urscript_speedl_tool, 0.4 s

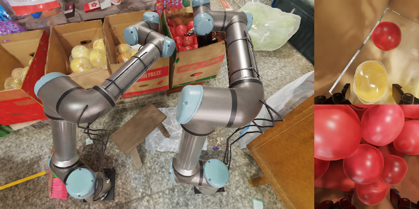R 268 656 696, 29 94 -16, 85 -18 50, 64. L -48 724 659, -4 98 -21, -72 11 68, 75. Camera 795, -1 85 52, 100 2 0

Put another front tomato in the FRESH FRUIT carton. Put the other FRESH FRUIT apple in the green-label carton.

speedl(in_tool([0.000, 0.000, 0.021, 0.00, 0.00, 0.00]), a=5) # right
rq_move(67) # right
speedl(in_tool([0.003, -0.001, 0.028, -0.01, 0.02, 0.00]), a=5) # left
rq_move(35) # left
